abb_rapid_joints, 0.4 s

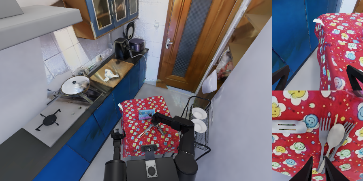R joints -67 29 94 -73 -79 -11 74, 490 -168 68, -7 -4 -100, 59 -81 -1, 21. L joints -5 -6 1 104 6 1 -33, 438 241 97, 92 2 -39, 2 -100 0, 99. Camera -116 79 1253, 70 -4 -71, -7 -100 -1
T_ROB_R: MoveAbsJ [-66.9,29.0,93.6,-73.0,-78.8,-11.0,74.4], vmax, fine, tool0;
T_ROB_R: g_MoveTo 20.6;
T_ROB_L: MoveAbsJ [-4.7,-5.9,0.9,104.3,5.9,1.1,-32.7], vmax, fine, tool0;
T_ROB_L: g_MoveTo 99.3;

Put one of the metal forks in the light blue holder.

T_ROB_R: MoveAbsJ [-67.5,26.5,98.0,-67.7,-82.3,-10.8,76.4], vmax, fine, tool0;
T_ROB_R: g_MoveTo 21.7;
T_ROB_L: MoveAbsJ [-4.5,-6.0,1.0,104.6,5.9,1.1,-33.2], vmax, fine, tool0;
